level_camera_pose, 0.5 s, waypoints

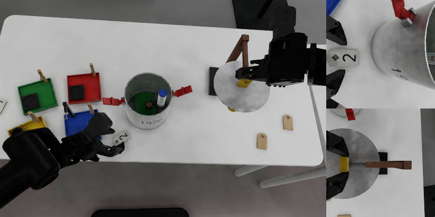R 310 682 374, 3 93 36, 100 0 -8, 30. L -83 924 244, 47 79 39, 64 0 -77, 45. Camera 962, 8 93 36, 100 -8 0
R578671343503593536600500492030 L479731311547579539564500423045

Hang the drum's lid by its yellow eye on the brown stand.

R578670346503593536600500492000 L479731311547579539564500423046
